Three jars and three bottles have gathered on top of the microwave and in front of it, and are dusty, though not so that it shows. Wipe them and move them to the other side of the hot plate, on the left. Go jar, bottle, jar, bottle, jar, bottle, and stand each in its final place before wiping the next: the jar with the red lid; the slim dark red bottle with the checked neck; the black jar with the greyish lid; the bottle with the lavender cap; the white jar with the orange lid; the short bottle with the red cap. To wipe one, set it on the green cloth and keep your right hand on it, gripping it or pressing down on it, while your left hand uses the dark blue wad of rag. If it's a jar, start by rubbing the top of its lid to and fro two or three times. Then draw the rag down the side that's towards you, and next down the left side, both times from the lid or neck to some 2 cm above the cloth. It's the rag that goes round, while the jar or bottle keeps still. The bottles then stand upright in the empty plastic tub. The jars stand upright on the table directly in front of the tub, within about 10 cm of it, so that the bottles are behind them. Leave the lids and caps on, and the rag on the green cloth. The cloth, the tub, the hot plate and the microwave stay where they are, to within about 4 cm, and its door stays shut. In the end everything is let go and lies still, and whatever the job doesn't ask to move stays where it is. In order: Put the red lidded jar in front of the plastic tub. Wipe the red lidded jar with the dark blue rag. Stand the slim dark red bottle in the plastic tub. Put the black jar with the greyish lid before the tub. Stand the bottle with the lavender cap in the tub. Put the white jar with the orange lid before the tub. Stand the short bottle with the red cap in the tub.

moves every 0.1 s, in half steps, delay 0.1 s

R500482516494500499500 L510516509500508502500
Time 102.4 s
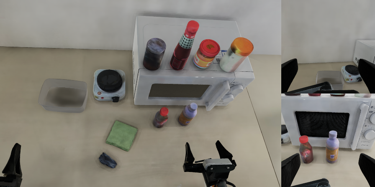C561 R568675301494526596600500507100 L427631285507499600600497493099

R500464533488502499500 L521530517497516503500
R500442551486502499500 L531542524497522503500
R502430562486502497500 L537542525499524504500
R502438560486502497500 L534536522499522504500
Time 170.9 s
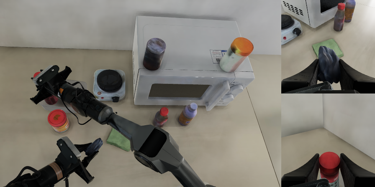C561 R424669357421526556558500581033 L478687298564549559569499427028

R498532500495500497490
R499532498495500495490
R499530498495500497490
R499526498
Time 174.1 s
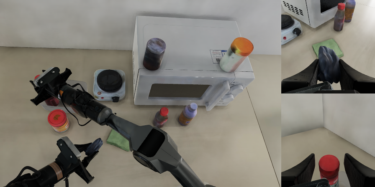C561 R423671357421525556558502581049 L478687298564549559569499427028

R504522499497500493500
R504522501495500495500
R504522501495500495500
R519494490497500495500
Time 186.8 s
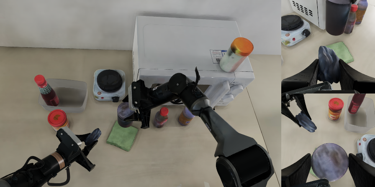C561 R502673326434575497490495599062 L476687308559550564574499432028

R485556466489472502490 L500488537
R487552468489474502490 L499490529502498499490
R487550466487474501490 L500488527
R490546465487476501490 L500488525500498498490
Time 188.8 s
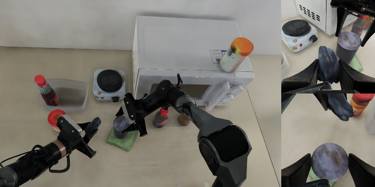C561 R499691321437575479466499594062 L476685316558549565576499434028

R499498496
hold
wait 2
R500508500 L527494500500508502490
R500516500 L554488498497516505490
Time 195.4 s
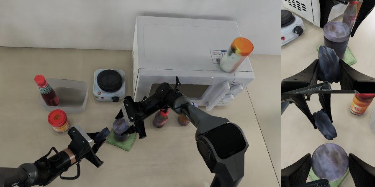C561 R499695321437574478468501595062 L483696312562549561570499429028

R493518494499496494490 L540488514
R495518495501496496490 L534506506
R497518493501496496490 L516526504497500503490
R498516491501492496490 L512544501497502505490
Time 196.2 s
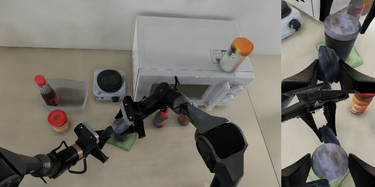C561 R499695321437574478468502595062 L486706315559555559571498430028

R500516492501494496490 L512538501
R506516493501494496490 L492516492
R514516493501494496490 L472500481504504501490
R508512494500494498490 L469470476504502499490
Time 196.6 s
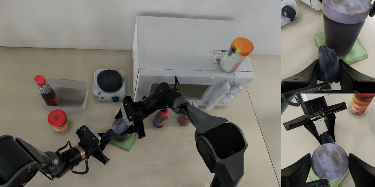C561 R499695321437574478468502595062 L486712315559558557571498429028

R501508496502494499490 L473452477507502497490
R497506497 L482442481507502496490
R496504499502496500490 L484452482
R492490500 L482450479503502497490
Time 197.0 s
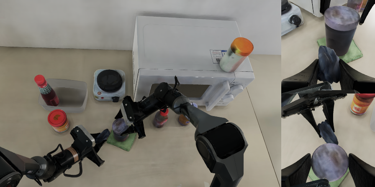C561 R498695321437574477467501595062 L482704312560554559570499429028

R487476501503496503490 L479442477503500495490
R489478502 L484460480
R491480502 L489484485
R491480502 L492500490
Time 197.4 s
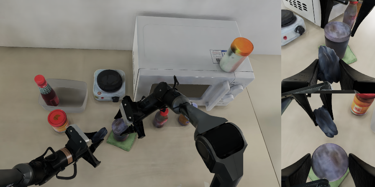C561 R498695321438575477467501594062 L481696310562551560570499429028

R491480502 L494502492
R491482502 L496502493
R491480502 L496502493
R494482501 L497502495
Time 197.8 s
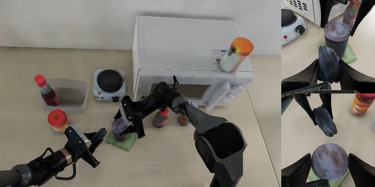C561 R498695321438575477466501594062 L480696310562551560570499429028

R496484501 L497500497
R496486499
R498486500
R498490500
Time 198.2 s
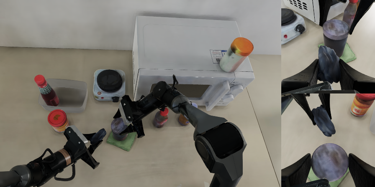C561 R497694321438575477465500594062 L480696309562551560570499429028

R498490500
R498492500
R500494500
hold
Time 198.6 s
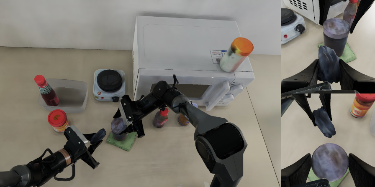C561 R497693321437575477465500594062 L480696309562551560570499429028

hold
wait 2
L481496504502494500490
L462490505502486499490
L438486510502478499490
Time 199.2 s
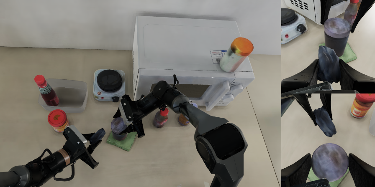C561 R497693321437574477465500594062 L478695309561551561571499430028

L425484513502472499490
R485474501500502502490 L416482515502468499490
R470448503497502503490 L414480515503466497490
R448438504497504505490 L415482513503466497490
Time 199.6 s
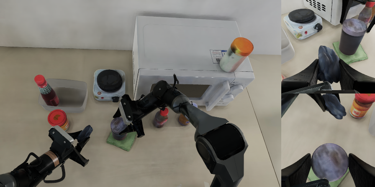C561 R496691321437574477466500594062 L466692311552549570580499441028

R434438503498504508490 L417482511503466497490
R446460502499504506490 L440488509502474499490
R442466501497506503490 L440490509502474499490
R434468499497508503490 L432488509503470497490
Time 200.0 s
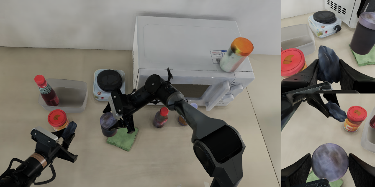C561 R487682321434571478467499595062 L454690312540547579589499455028

R448478502498506501490 L443490507502476499490
R442478501500508500490 L441492507502474499490
R432476500500512500490 L433494507502470499490
R445482506502512500490 L445494506500476498490
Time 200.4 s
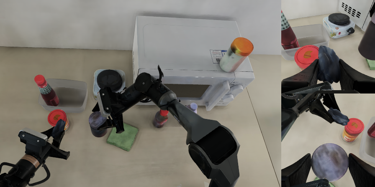C561 R478676319432570478470501595062 L445688313529545584595499468028

R442480503504512499490 L441496505500474500490
R436480499504514499490 L433498505500472500490
R449486506504514499490 L446500502500478500490
R442484501504514499490 L440500500500474500490
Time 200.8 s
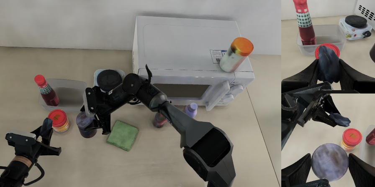C561 R468672317431570480474502597062 L434687314516545588599498483028

R433482497502516500490 L434502499498472500490
R448488502504514501490 L451502501498478501490
R443488499504518501490 L441502498498474501490
R433488495506520501490 L431502496498470501490
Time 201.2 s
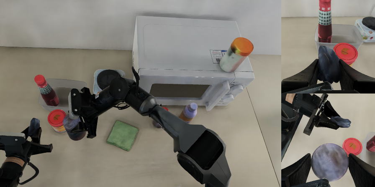C561 R459669313431570483479503598062 L425687314503546589600498497028

R421490494506524501490 L417500493500464500490
R414490490505526503490 L414500490500464500490
R414494490505526503490 L413498486498464500490
R414498492505524503490 L415498486498462500490
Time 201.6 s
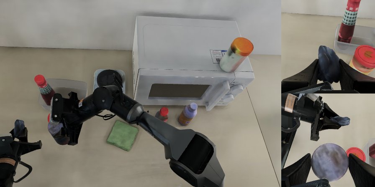C561 R448668309430571490489503599062 L412688312486546587599498517028

R416510501506526501490 L419498487498464501490
R414518506505528503490 L416492489500464502490
R419530520505530505490 L410492489500464500490
R423536529508532508490 L411494487498464500490
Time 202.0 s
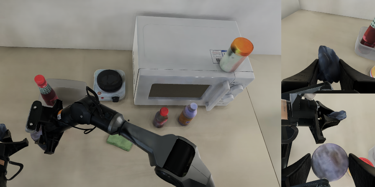C561 R435672305432573497500505600062 L399687309468547582593499537028

R427540540509534512490 L413494488498466500490
R430540551511534515490 L416494489496468499490
R434532561512534519490 L423496488498472500490
R436524569513534522490 L429496487498474500490
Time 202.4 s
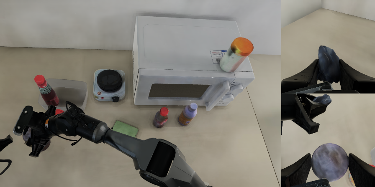C561 R425683308432573508517505598062 L385687306453549574584499554028

R450502583514534520490 L454496495498484500490
R461482594514534518490 L475494502500492500490
R481468596513532513490 L489496504
R496464596512530511490 L493500504
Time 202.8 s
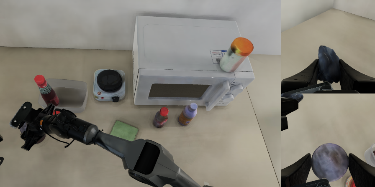C561 R419689318432570522534504594062 L379687304447549569579499561028

R503470575510522509490 L493500504
R501494558509514504490 L493498504
R496512542509508504490 L495496505
R493516531509506504490 L497498503
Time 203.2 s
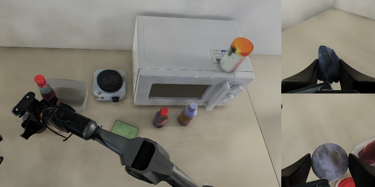C561 R420689326435570529544503590062 L378687305447550569579499562028

R491516529509504504490
R489506528509504504490
R487498528511502505490
R488492526511502507490
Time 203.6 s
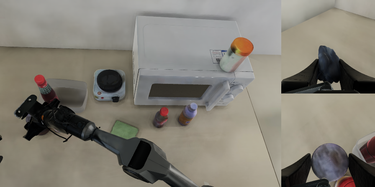C561 R420696327438572529546503589062 L378687305446550568578499562028

R488484524511500507490
R491486522511500507490
R493492523509500504490
R493498523509502504490
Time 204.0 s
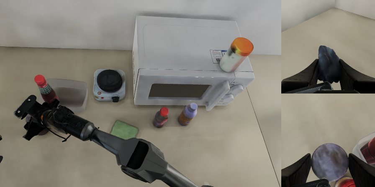C561 R419697328438573529546503589062 L378687305446550568578499562028

R493500521507502504490
R495498521507502504490
R497498520507502504490
R497498520507502504490
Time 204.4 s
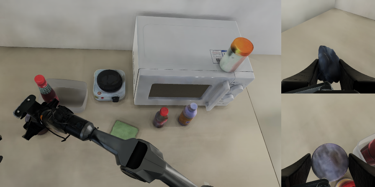C561 R418697328438572530546503589062 L378687305446550568578499562028

R497498520508500502490
R497498520507502504490
R500498518508502502490
R500498516506500501490
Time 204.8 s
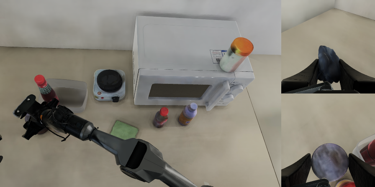C561 R418697329437572530546502589062 L378687305446550568578499562028

R500498510
R499498506
hold
hold
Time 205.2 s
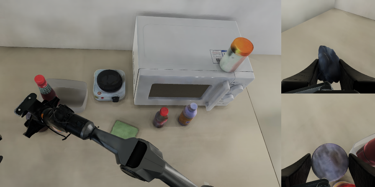C561 R418697330437571532546501589062 L378687305446550568578499562028

hold
hold
hold
hold
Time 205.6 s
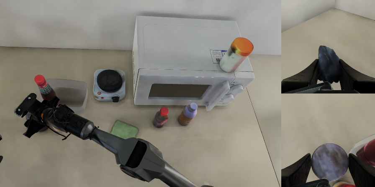C561 R418697331437571532546500589062 L378687305446550568578499562028

R499498498500500502518
R500498498500500502518
R500500498500500500515
R503504497
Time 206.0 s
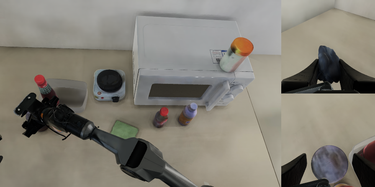C561 R418696331436569533546500589078 L378687305446550568578499562028

R505508497
R505508497
R503510497
R514478491
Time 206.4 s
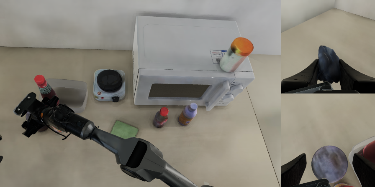C561 R418696331436570533546500589079 L378687305446550568578499562028

R526446486
R539414483
R545392484
R558408489498502501500
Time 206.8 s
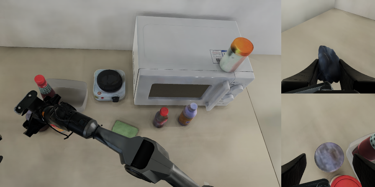C561 R422687329437571532546500589079 L378687305446550568578499562028

R571434496496504499500
R553470500496504499500
R556488507496504499500
R562494506496506501500
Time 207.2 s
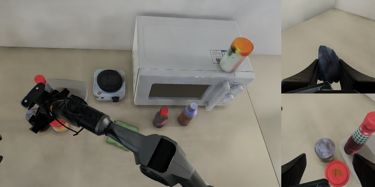C561 R432676328438572532547501588079 L378687305446550568578499562028

R577494506496506501490
R580490509497508503490
R580488509499506506494
R581488507501508506500
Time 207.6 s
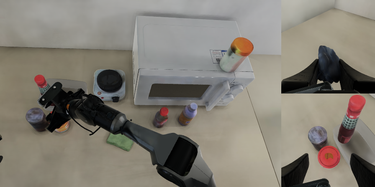C561 R445675328440573532551503586070 L378687305446550568578499562028

R581490505501508506500
R579492504501508506500
R581494507501508504500
R581496507501510504500
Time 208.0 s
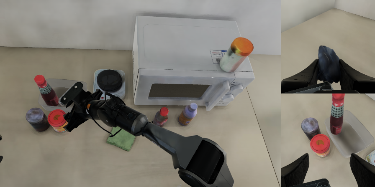C561 R460674329440573534554505584069 L378687305446550568578499562028

R583498507501510504500
R583498507501510504500
R581500507501510504500
R581500507501510504500
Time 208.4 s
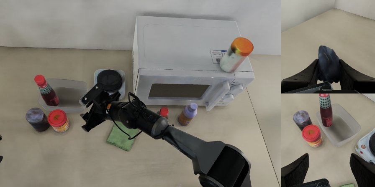C561 R474674329441572537558506581069 L378687305446550568578499562028

R583500505501512502500
R583500505501512502500
R583502505501512502500
R583502505501512502500
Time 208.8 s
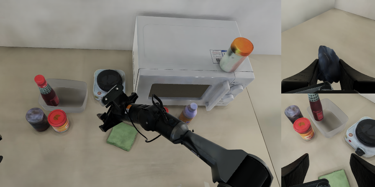C561 R488674329443572541563506577069 L378687305446550568578499562028

R583502503501514502500
R583502503503514503500
R585502504504514501500
R585502504504514501500
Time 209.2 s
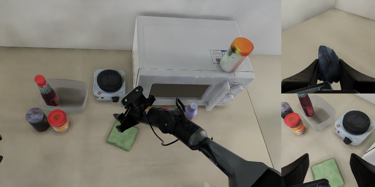C561 R502674329445571545568507573069 L378687305446550568578499562028

R585502504502514500500
R584504501502514500500
R585506497500514500500
R583508495500514500500
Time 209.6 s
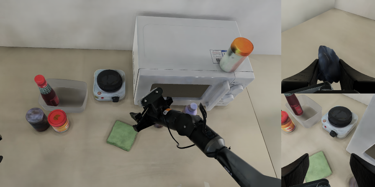C561 R517673331449569552575505566069 L378687305446550568578499562028

R584508493500514500500
R584508493500514500500
R582508493500514500500
R582508493500514500500
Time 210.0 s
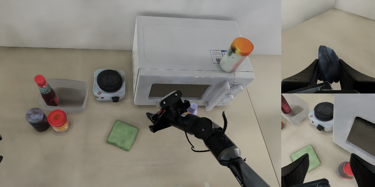C561 R531673330454568557580504559069 L378687305446550568578499562028

R582508493500514500500
R580508492500512500500
R580508492500512500500
R580508492502514500500
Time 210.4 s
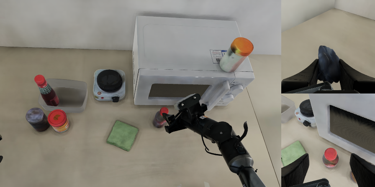C561 R546674330461568562586502552069 L378687305446550568578499562028

R578508492502514500500
R574508491501514502500
R549506493501508502500
R539504493501506502500
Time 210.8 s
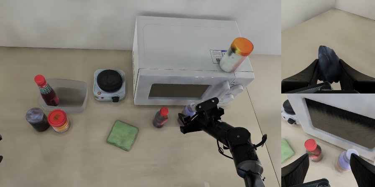C561 R560674330468567567590500543069 L378687305446550568578499562028

R535504492501506502500
R537504492501506504500
R530506495499506504500
R515506495
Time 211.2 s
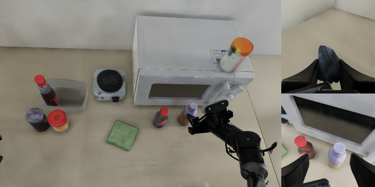C561 R568674329471565570592499539069 L378687305446550568578499562028

R511506496
R511508496499502504500
R513508497
R513508497
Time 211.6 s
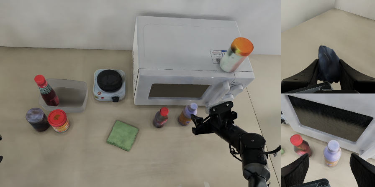C561 R571674329473565571593498537069 L378687305446550568578499562028

R511510496499502506500
R511510498497502505500
R507510497497502505500
R500510498497500505500
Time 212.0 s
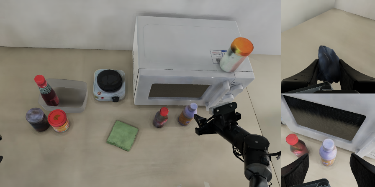C561 R574674329474564572594498535069 L378687305446550568578499562028

R496508499
R494508499
R494508499497500505500
R494508499497500505500
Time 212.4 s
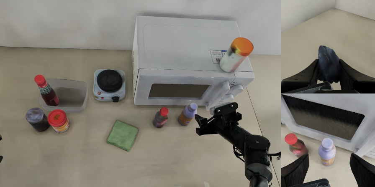C561 R575674329474564572594498535069 L378687305446550568578499562028

R496508499
R496506499
R498504500
hold
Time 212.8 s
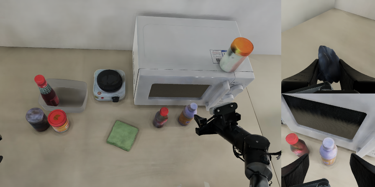C561 R574675329473565572594500535069 L378687305446550568578499562028

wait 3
R493510511
R489518522
R485530538
R485536548
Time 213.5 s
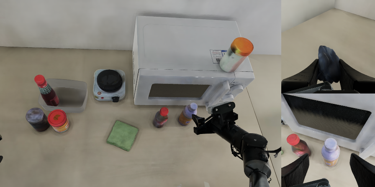C561 R572677330471565571593503535069 L378687305446550568578499562028

R484538552
R486538550
R492524533
R494516527
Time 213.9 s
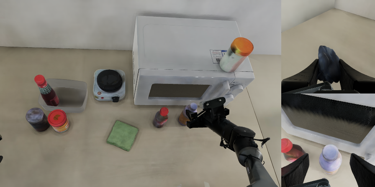C561 R570684338472565571594503534069 L378687305446550568578499562028

R494512525
R495508521
R498502518
R499496512505498497500
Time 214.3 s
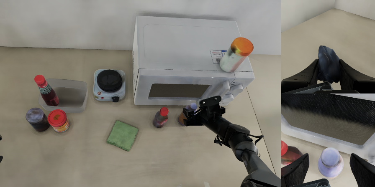C561 R569687340473566570594503534069 L378687305446550568578499562028

R500494508505498497500
R501494506503498497460
R499494506503498497460
R499494506503498497460
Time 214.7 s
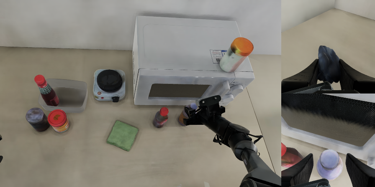C561 R569687341473565571594502534045 L378687305446550568578499562028

R499496504503498497465
R501496504502498499468
R501496504500500498469
R501496502500500500469
